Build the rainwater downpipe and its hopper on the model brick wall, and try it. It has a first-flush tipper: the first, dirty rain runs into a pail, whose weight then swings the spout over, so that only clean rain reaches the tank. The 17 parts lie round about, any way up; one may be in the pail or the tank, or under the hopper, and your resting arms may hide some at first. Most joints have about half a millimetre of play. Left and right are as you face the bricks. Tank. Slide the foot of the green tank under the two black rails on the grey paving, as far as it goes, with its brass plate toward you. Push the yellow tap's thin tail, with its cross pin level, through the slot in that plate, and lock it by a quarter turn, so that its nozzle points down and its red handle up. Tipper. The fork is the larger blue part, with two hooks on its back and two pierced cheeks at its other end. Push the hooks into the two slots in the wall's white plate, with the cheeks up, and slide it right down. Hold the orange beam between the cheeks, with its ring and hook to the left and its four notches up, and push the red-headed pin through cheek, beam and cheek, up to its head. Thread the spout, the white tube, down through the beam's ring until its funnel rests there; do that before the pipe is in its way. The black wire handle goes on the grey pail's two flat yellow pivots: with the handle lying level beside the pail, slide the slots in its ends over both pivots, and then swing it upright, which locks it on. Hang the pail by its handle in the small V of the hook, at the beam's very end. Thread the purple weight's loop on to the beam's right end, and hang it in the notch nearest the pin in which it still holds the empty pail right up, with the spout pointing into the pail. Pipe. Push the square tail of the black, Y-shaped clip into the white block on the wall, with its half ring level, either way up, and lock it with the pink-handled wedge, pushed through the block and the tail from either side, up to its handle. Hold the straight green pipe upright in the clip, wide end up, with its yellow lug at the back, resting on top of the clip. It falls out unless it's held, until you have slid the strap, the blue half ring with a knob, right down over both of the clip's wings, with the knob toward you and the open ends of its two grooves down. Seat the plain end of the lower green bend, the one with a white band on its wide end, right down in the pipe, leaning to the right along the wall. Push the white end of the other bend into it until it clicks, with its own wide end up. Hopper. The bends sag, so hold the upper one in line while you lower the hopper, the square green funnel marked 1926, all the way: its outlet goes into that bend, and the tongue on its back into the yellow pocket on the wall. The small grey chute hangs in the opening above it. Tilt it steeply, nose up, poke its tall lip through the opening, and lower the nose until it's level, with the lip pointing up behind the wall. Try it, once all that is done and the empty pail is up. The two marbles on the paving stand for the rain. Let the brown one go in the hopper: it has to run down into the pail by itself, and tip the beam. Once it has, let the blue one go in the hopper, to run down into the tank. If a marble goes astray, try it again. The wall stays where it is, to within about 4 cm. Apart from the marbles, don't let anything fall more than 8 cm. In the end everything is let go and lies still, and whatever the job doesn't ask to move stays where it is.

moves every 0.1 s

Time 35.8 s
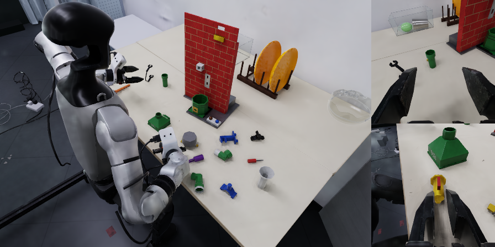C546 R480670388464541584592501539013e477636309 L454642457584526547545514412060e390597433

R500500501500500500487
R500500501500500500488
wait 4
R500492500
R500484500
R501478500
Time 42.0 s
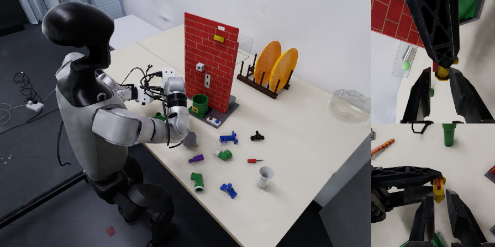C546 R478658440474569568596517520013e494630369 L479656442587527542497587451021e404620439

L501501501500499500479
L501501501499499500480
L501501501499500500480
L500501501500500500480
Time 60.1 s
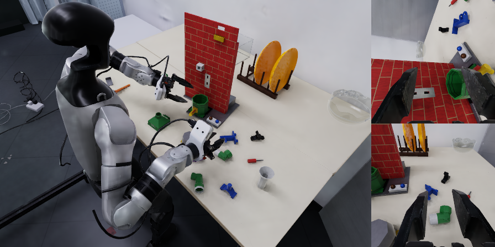C546 R528645374575521563564503423029e466639310 L504638418593522472472594481059e420611444

R495513521516523526500 L492447488461488491500
R486515539513511531500 L482455496461489492500e473504498
R477515555510499533500e528520550 L475460502461489492500e469502496
R468510564505485528500e534509543 L469470518463485492500
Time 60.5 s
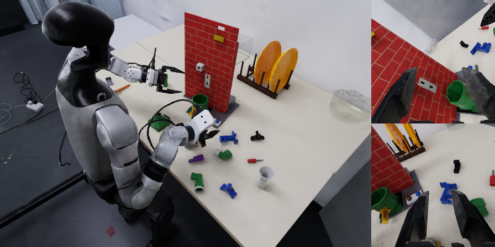C546 R525647388574536557547534418028e472649327 L497625419599503484487576436060e410611443

R463508565502478523500 L465477528465483492500
R459507564500471519500 L462495539469480495500
R456507564499466516500 L462504544474479497500
R462523551495467516500 L462515545478479501500
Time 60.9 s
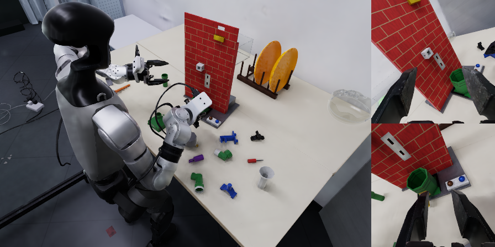C546 R513648410543548576562546436028e482648339 L483624434599497510510550414060e398606439

R468537538492470516500 L460522546480478504500
R478540522491479513500 L457529543480479506500
R485533513492485510500 L454531540480479507500
R492518506496492505500 L454531534480481508500
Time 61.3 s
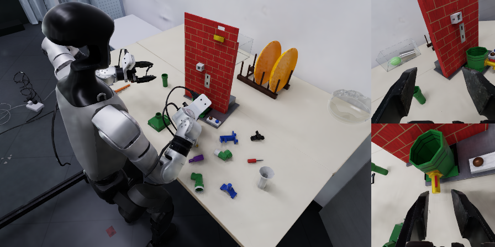C546 R507661416517561577568550446028e487646342 L468633449593510535531530410060e392601436

R495506504499495502500 L454531529479482508500
R496498505501497500500 L462526520482487507500
R497498504 L469522514486490506500
R497497504 L481514507492494504500
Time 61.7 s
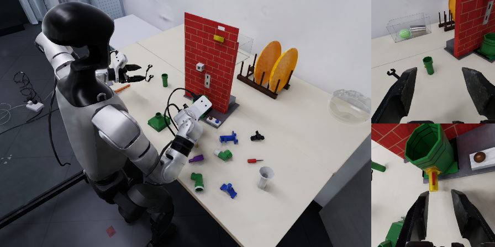C546 R507663416515562577568550446028e488645343 L457640456586523546543515411060e390597434

R496496504 L489510502496497503500
R497497504 L494507500
R498498503 L495507499
R498498502 L495506499
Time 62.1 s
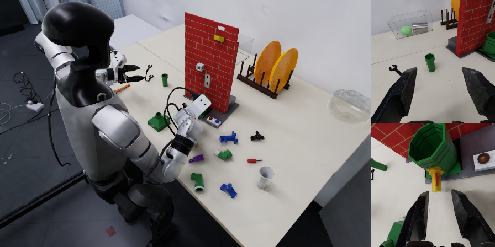C546 R506662417514562577569550448028e488645343 L456641457585524547545514412060e390597434

R499499501 L495506499
L496505499
L498503499
L499501500
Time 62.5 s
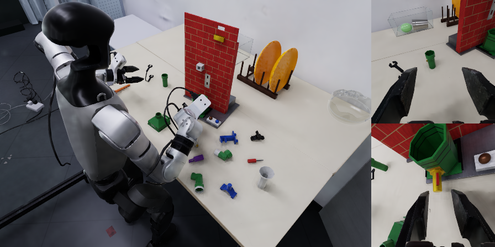C546 R506662417514562578569550448028e488645343 L455642456585526547545514412060e390597433

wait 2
R501502503
R501505507501499499500
R502508509
R503509508501500500500
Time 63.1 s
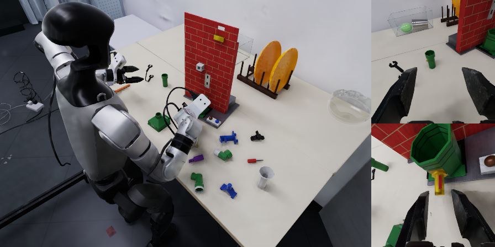C546 R506663420513560579570550450028e488645344 L455642456585526547545514412060e390597433

R503508508
R503508507501500500500
R502507506
R502507506
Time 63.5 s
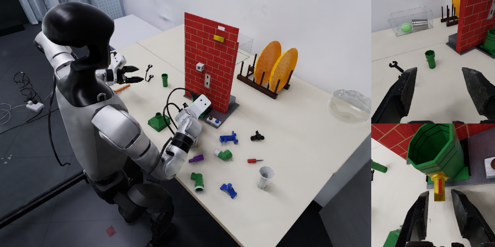C546 R507665422513559579570551450028e488645345 L455642456585526547545514412060e390597433

R502506506501500500500
R502506506
R502504503
R502502501
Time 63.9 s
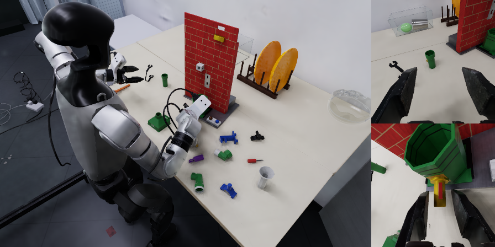C546 R507667424512559580570552451028e488645346 L455642456585526547545514412060e390597433

R501501500500500499472
R501501500500500499472
R501500500500500500487
R501500500501500500487
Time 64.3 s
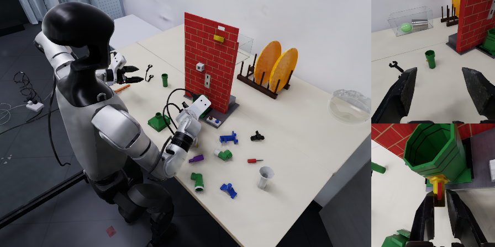C546 R507667424513559580571551451014e488645346 L455642456585526547545514412060e390597433

R501500500501500500487
hold
hold
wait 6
R501500500496501496490
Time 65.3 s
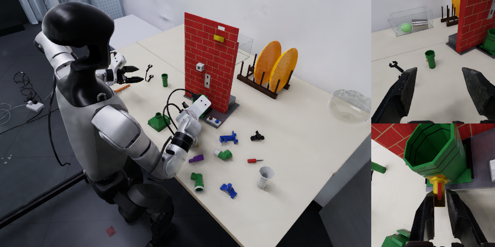C546 R507667424513558580571551452014e488645346 L455642456585526547545514412060e390597433

R501500500492502493490
R502500499488503489490
R502500499486504488490
R502500499486503486490
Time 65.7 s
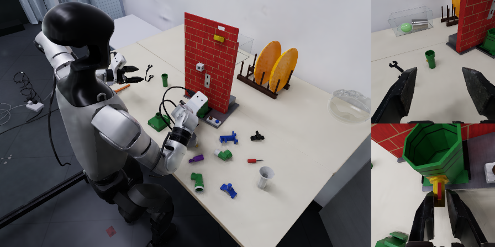C546 R507667424521565573574538445014e488645349 L455642456585526547545514412060e390597433

R503501498487501484490
R503501499487500483490
R503500498487500483490
R503500498488501485490
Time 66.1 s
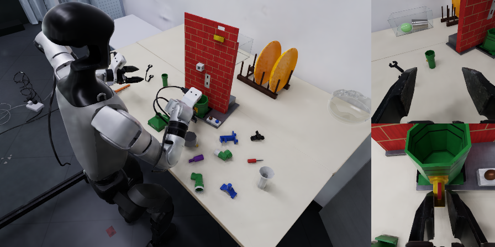C546 R508667423536571561579512440014e488644354 L455642456585526547545514412060e390597433

R502500499489501486490
R502501499493501491490
R502501499496500495490
hold
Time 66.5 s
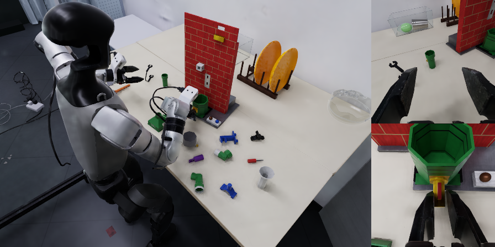C546 R508667423542571556580500440014e487643357 L455642456585526547545514412060e390597433

hold
hold
hold
R501500500500501499514
R501500500500501499512
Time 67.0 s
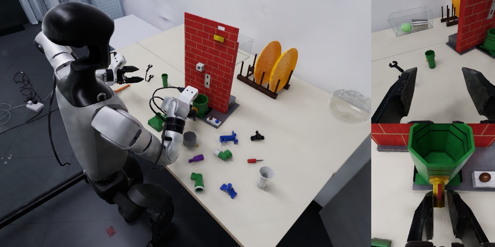C546 R508667423543571556580499440016e487643357 L455642456585526547545514412060e390597433

R501500500500501499509
hold
hold
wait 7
R496494495500499501500
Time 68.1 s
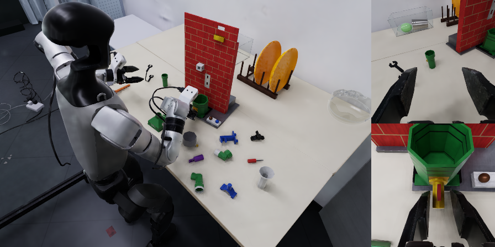C546 R508667423544571555579499439025e487643357 L455642456585526547545514412060e390597433

R492487490
R488479489501498501500
R489475490502497500500
R499464497506493495540
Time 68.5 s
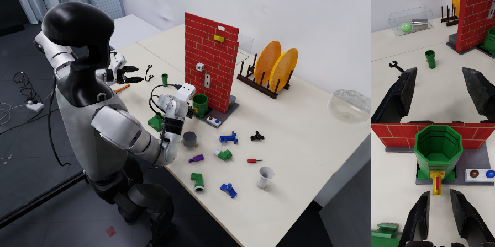C546 R505660419543570557580499441032e487644357 L455642456585526547545514412060e390597433

R508455504510490491540
R516457508515488493533e530482485
R518466508518487499514e530483476
R520476506517488502505
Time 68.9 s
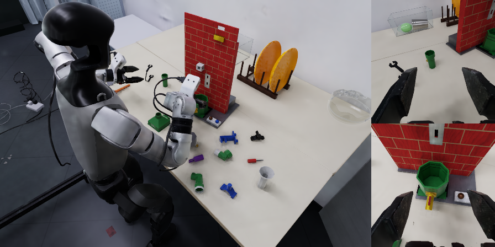C546 R511648421538557573588502453071e495639352 L455642456585526547545514412060e390597433

R519480508516487504500
R526487501512488502500
R529492497509488500500
R530499491504486497500
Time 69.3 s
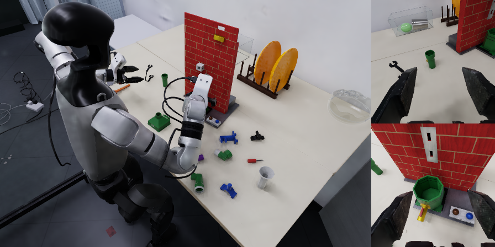C546 R518645421523548585594510469072e501633343 L455642456585526547545514412060e390597433

R529505488500484496500
R530515477491482495500
R530519470486481494500
R531524458478483495500
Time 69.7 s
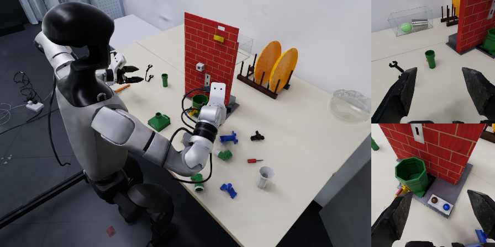C546 R528651413506558581599503490072e505624337 L455642456585526547545514412060e390597433

R530526450474484497500
R529524446472488498500
R527522445473492499500
R521516455478495499500
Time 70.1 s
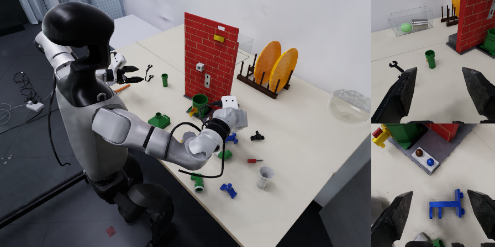C546 R536660396496581559600501506072e508616336 L455642456585526547545514412060e390597433

R518510464483497499500
R513502479491499499500
R510498489497501499500
R507495495
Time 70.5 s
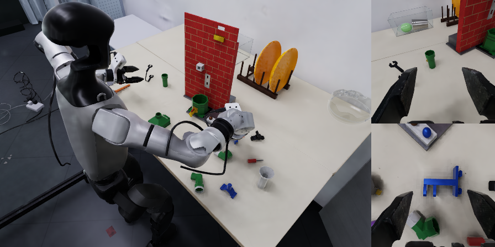C546 R538663389494587549600502510072e509614337 L455642456585526547545514412060e390597433

R507493497
R507493497
R506494498
R505495499
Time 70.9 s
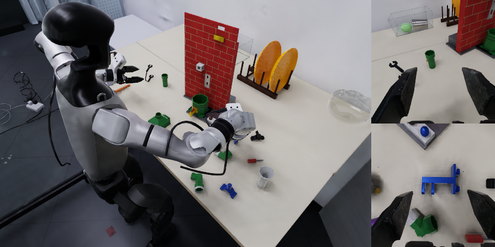C546 R539662389495587549600501509072e509614337 L455642456585526547545514412060e390597433

R504495500
R503497501
R502498500
hold
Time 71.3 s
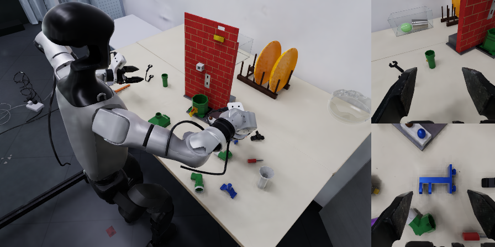C546 R540661389496587550600500508072e509614337 L455642456585526547545514412060e390597433

hold
hold
R499506503
R498512506
R498517509501500501500
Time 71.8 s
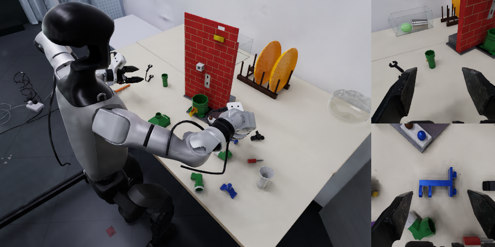C546 R540663390496586551600500508072e509615338 L455642456585526547545514412060e390597433

R497520508
R498520507
R498520506500501501500
R498514503
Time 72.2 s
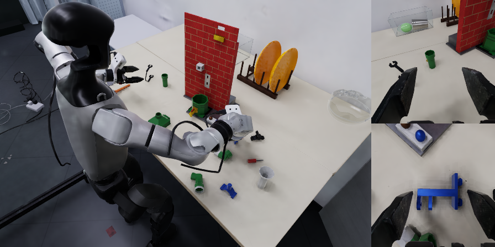C546 R539668393495585552600501508072e509617341 L455642456585526547545514412060e390597433

R499509500
R499505499499500500460
R499504499499500500460
R498504500499499500460
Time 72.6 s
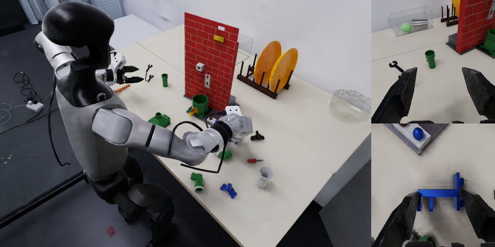C546 R540669393495585552600501507055e508618341 L455642456585526547545514412060e390597433

R497504500499499500460
R497504499499499500460
R498504499499500501460
R498504498
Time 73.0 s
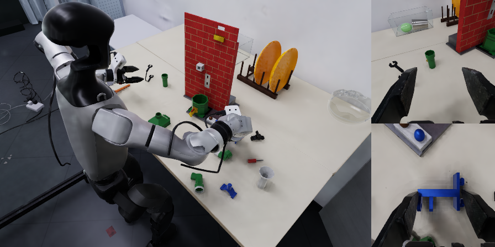C546 R539669394495585552600500508055e508618341 L455642456585526547545514412060e390597433

R499504498
R498503498
R498503498
R498495498
